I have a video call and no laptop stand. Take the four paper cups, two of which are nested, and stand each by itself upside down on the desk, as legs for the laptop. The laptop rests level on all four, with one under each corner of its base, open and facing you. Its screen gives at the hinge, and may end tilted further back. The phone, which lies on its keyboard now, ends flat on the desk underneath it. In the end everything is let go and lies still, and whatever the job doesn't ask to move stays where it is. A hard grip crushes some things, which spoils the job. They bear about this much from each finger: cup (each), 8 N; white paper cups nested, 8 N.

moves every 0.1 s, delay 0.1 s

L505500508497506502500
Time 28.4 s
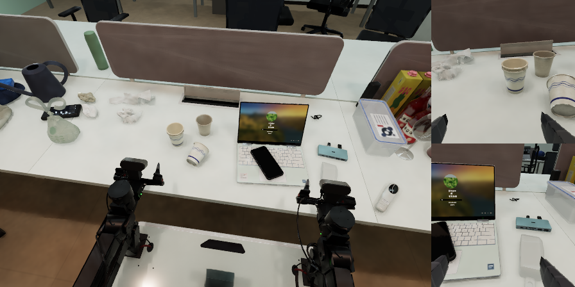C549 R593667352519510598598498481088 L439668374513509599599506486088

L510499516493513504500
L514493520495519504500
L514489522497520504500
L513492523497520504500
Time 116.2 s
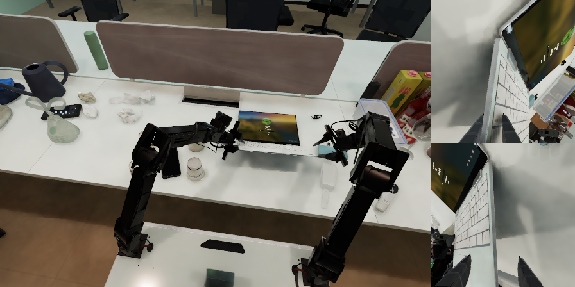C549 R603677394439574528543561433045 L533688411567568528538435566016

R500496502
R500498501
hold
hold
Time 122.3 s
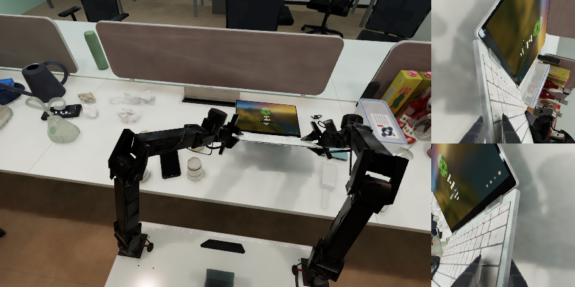C549 R589671402445564554549577459024 L529666406570552548536416540015

R466440511522499518490 L468464512520494494490
R460444510521497518490 L463469512518494494490
R458448509519496517490 L461472512516495494490
R467452507517496515490 L470475512513496495490
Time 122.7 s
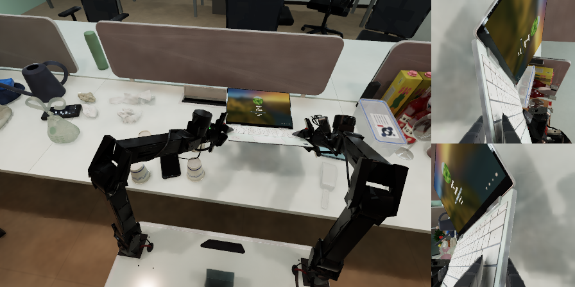C549 R578665404444552564542585469021 L517659406571542556533409526015

R467455506515495515490 L470479511512496495490
R463457505514495515490 L465481510512495494490
R459458504514495515490 L462482510511496494490
R459458504514495515490 L462481510511496495490
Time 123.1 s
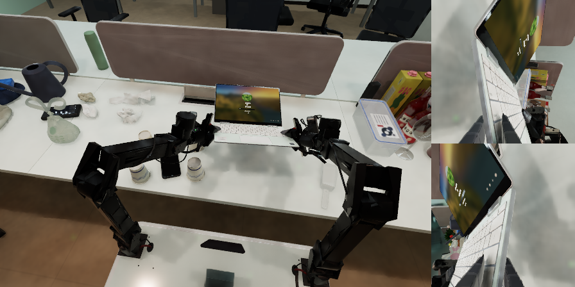C549 R566664404442544568537589473019 L505659406571538559531407521015

R459456504514494515490 L462480510512496494490
R460455504514494515490 L462480510512496494490
R459456503514494513490 L462481510511496495490
R457456502514493512490 L460481509510496496490
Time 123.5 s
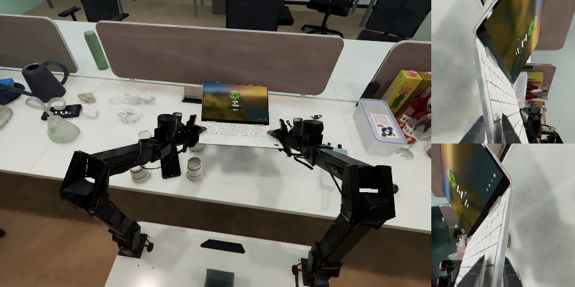C549 R553664405440539570532592477018 L491658406572533562529406516015

R458457502514493511490 L461482509510496497490
R458457502514493511490 L461484508510496497490
R456459502513492511490 L459486508509496497490
R457461502513492511490 L460486508509496497490
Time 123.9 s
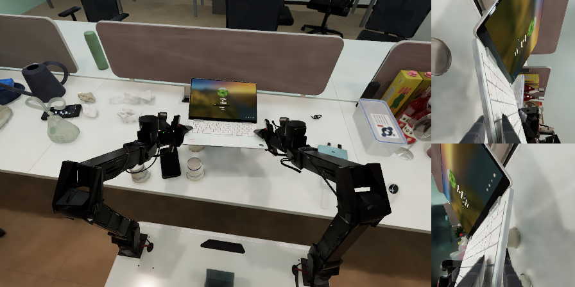C549 R539663405440535572532593481018 L478657406572529564527405512015

R457460502513492511490 L459486508509496498490
R455459502513491510490 L458485508510496498490
R456459502513491510490 L459485508510496499490
R455461501512491511490 L459486508509496499490
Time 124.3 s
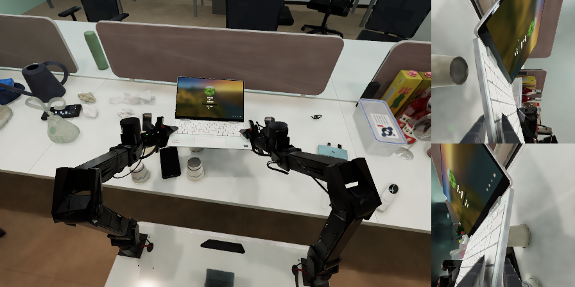C549 R525662406439532573532594486018 L464657406571525565525404509015

R454462500511491511490 L457487507509496500490
R455464499510491510490 L458489506508497500490
R455466498510491510490 L458491506507497500490
R454468498509491510490 L457493506507497500490
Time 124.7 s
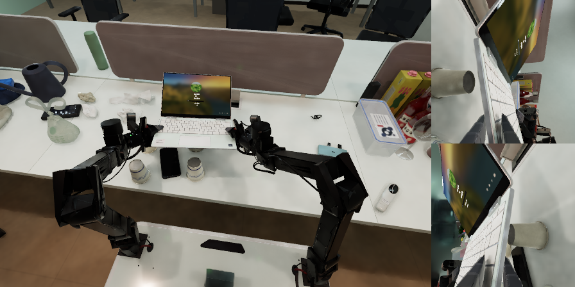C549 R511660407439528574533594492018 L450655406570520568524403504014

R456467498509491510490 L459493506507497500490
R456469498509491510490 L459493506507498501490
R454471498509491511490 L457495506507498501490
R463472498508491511490 L465496505506498501490
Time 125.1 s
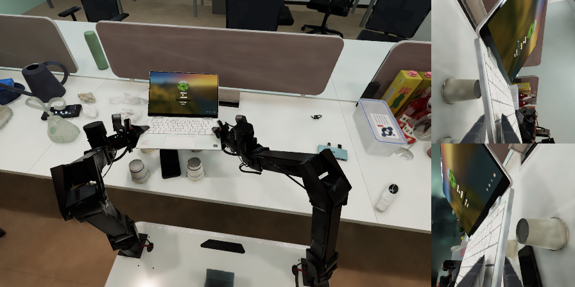C549 R497660408438524575533594496018 L436655406570517570523403500014

R466477497507491510490 L469502503505498501490
R464481497506490510490 L468506504505498501490
R467487497506490510490 L469512503505499501490
R472491497506491510490 L474515503504499502490
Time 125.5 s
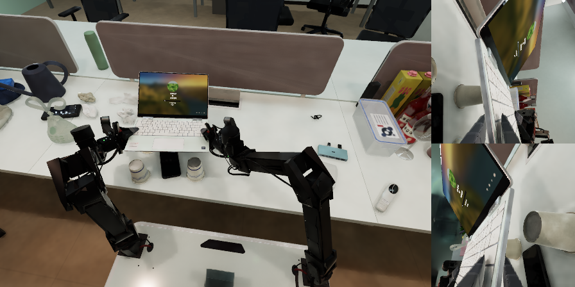C549 R487664408438522575533594499018 L426659406569514571522403498014

R479496496506490510490 L483520503504499502490
R484499497505490510490 L487525503503499501490
R487502496505490509490 L491527502503499501490
R488500495504490509490 L492526501
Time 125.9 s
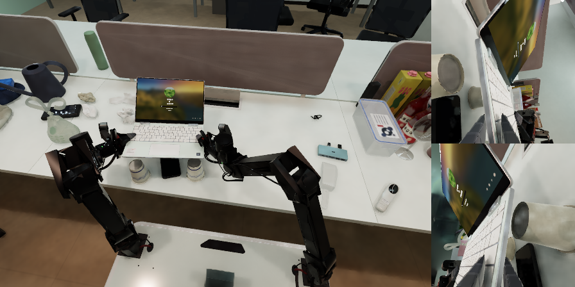C549 R483673408438521576533595501018 L422668406569513571523403496014

R489490496505490510490 L493515501503499501490
R489487496504490510490 L493512501
R489491496502490510490 L493514501501498500490
R489492495501490509490 L494515500
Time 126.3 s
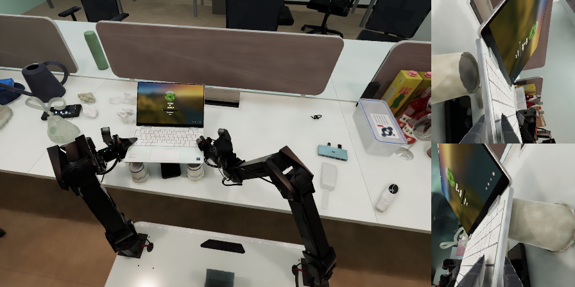C549 R483678408437519576533594504018 L421673407569512571524403493014

R490494495499491509490 L495515500497498499490
R491496495497491509490 L495515500495498498490
R491497495497491509490 L496515499495498497490
R491497495496491509490 L496514499495498497490
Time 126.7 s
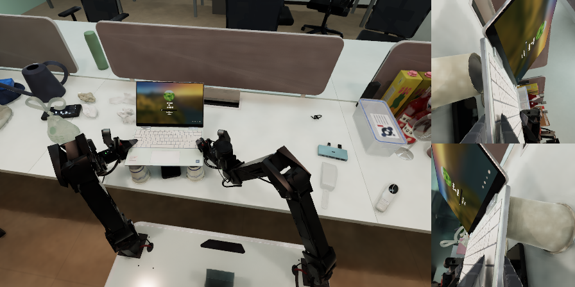C549 R482679408437517576532594506017 L421676407569512571526404491013

R492499495495491508490 L496514499494498497490
R492502495494491508490 L496516498493497497490
R492504495494491508490 L496518498492497496490
R492504495494491508490 L497518498492497496490
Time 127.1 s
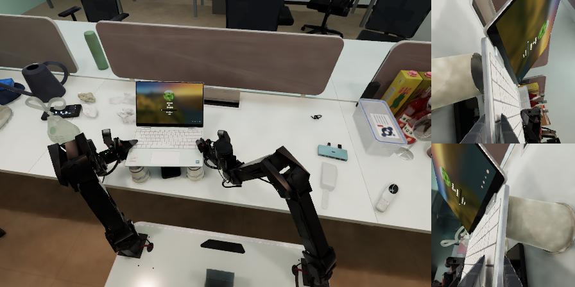C549 R482680408436516576532595507017 L421677407569512571527404491013

R492503495493492507490 L497516498492497496490
R493503495493492507490 L497514499493497497490
R493504494493492507490 L497514499493497497490
R492503494493492507490 L497514499493497497490
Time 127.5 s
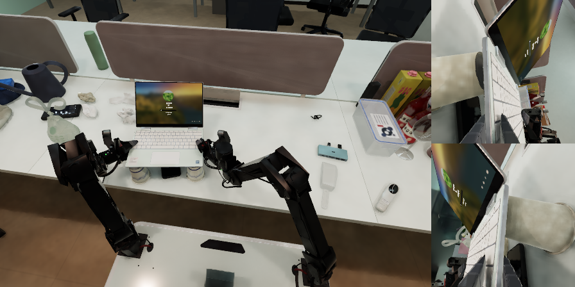C549 R482680408436515576531595507017 L420678407569513571526404492013

R493503495493492507490 L497513499494497497490
R493503494494492506490 L497511499495497497490
R492504494494492505490 L497508499496497498490
R492504494494492505490 L498505500497498499490
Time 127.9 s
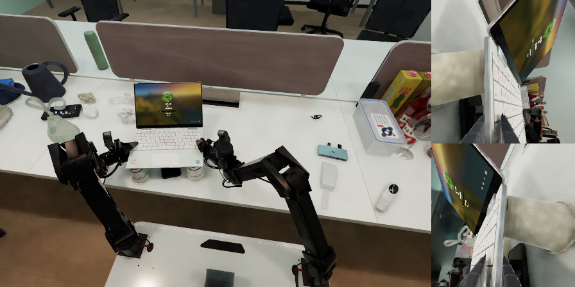C549 R482680409435515575529596506015 L420680407569513571525403494013

R493504494495493504526 L498505500497498499527
R493504494496493503526 L498505500497498499527
R493502493496493504520 L499504500497499498521
R492494494499494504500 L502503498497500497500
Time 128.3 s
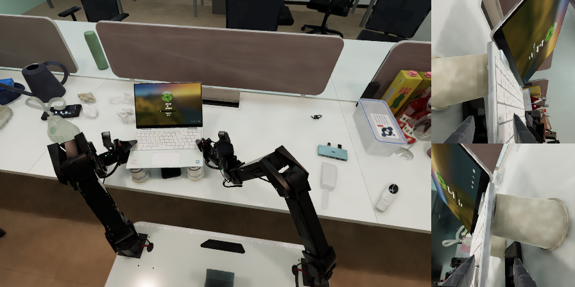C549 R482682409434517573528596502039 L419680407567514573526404495037

R494493496500496503500 L503503498497501497500
R496493498501498503500 L502502498
R498493499 L502502499
R499492499500499501500 L501499499499501500500
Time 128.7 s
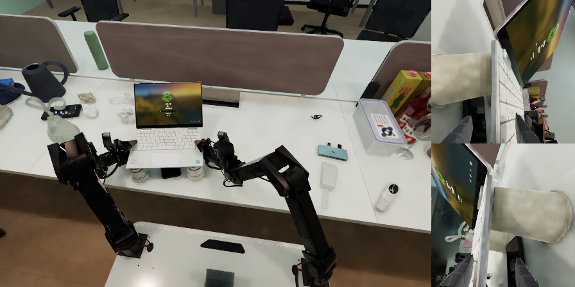C549 R481682408431517571526597502040 L419681407567515572524403497040

R501493499499500500500 L500497498498501501500
R508494496499500497500 L494496494498500503500
R514494493499500495500 L487497491499500505500
R518495490500500493500 L483498488499500507500
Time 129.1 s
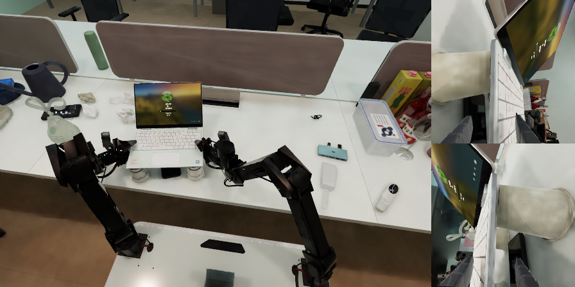C549 R482681406431519570527596500040 L418680406567518572526404500040

R520496490501501492500 L484497485500501508500
R520491490501501490500 L485492485500501509500
R520487491501500488500 L485488485500501510500
R520479493502501486511 L486481487499501513511
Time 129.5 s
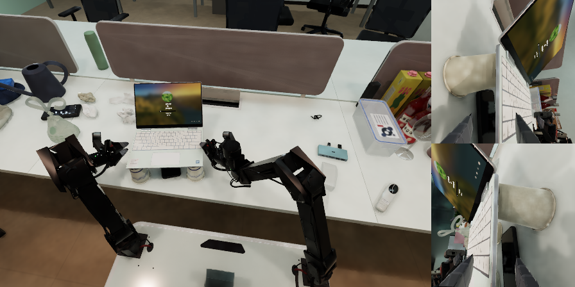C549 R489678401432527569537593500040 L411678402565525572536407500040

R519477493501501484511 L487477487499500515511
R519474492501501483515 L488472487499500516515
R518472492501501482510 L488470487498500516510
R513483495501501488505 L493481491498501510505
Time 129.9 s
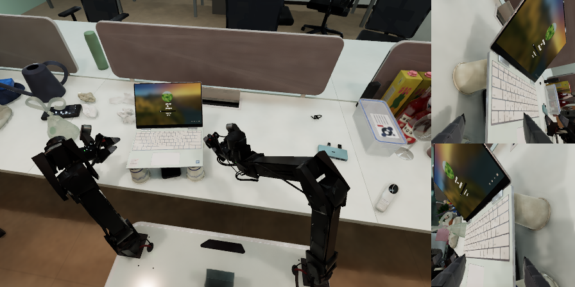C549 R495668398438537569553585502057 L405667398559537572553415500056

R507496498500501493500 L499494495498501504500
R504505500499501496500 L501502497
R503501501 L500501498
R502499502
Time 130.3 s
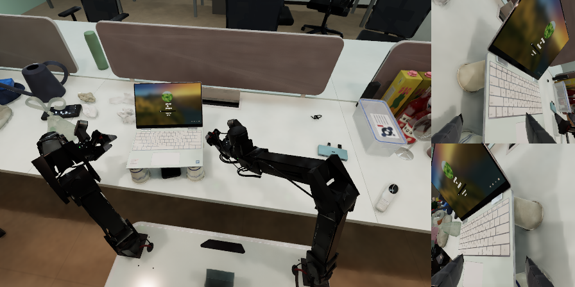C549 R497665397441542569559581501060 L403664397557541571559419500059

R502499502
hold
hold
hold
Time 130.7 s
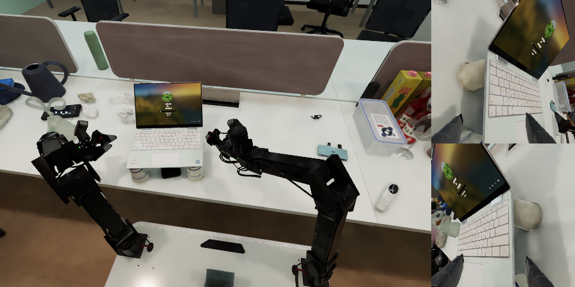C549 R497665398442542570560580501060 L403664396557542571559419500059

hold
hold
hold
hold
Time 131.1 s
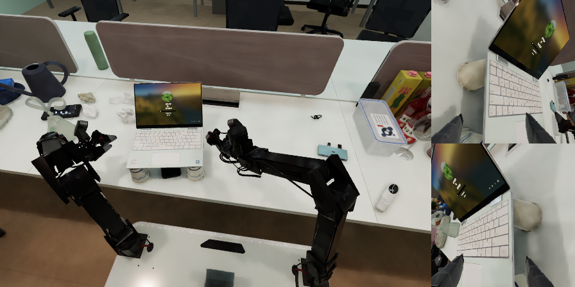C549 R497665398442542570560580501060 L403664396557542571559419501059

hold
hold
hold
hold
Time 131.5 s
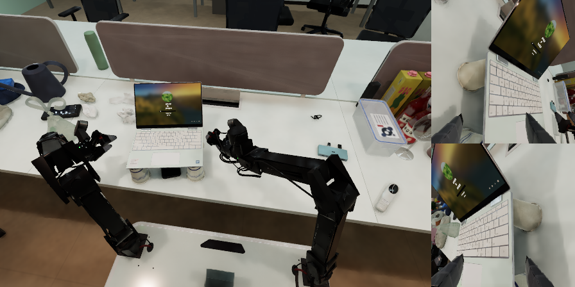C549 R497665398442542570560580501060 L403664396557542571559419501059

hold
hold
hold
hold
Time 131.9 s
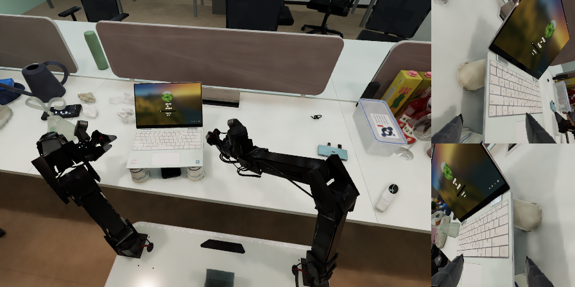C549 R497665398442542570560580501060 L403664396557542571559419501059

done
